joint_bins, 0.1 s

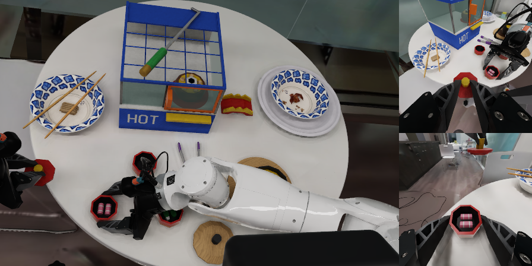R joints -53 -64 14 -91 30 23 20, 318 153 18, 12 83 -55, 99 -15 0, 55. L joints 39 4 -10 -110 -57 13 -28, 367 277 125, 41 -56 -72, -81 -59 -1, 16. Camera 5 141 856, 50 -23 -83, -13 -97 19

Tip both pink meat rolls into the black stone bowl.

130 131 130 121 130 133 128 56 128 128 128 128 128 128 128 0
